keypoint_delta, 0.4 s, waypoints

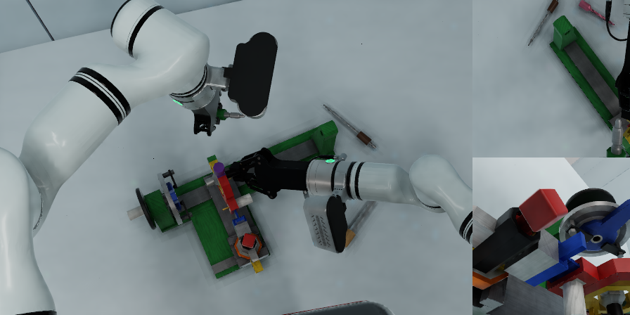R 5 967 249, -85 50 18, -28 -72 64, 13. L -33 833 306, 13 98 12, -16 14 -98, 15. Camera 1063, 0 96 27, 100 0 0

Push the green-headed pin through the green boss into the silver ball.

R500500500497491509504510492 L500514505466499527477504492
